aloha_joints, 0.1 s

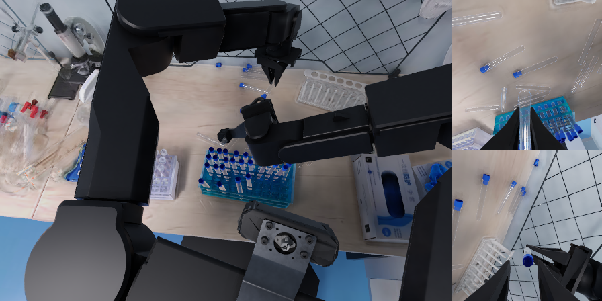R joints -96 2 118 -110 -22 -3 78, 537 98 177, 85 25 -46, 30 49 82, 29. L joints 96 -17 -108 68 121 37 -80, 639 87 158, -21 -8 -97, -15 -98 12, 10. Torso joints 120. Base. Camera 160 35 722, 39 17 -91, 34 -94 -4
[1.682, -0.290, -1.891, 1.191, 2.109, 0.646, -1.389, 0.10, -1.674, 0.041, 2.053, -1.916, -0.379, -0.044, 1.363, 0.29, 0.120, 0.000, 0.000, 0.000]

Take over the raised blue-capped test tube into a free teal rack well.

[1.678, -0.290, -1.884, 1.190, 2.113, 0.646, -1.388, 0.00, -1.672, 0.041, 2.051, -1.913, -0.377, -0.043, 1.363, 0.30, 0.120, 0.000, 0.000, 0.001]
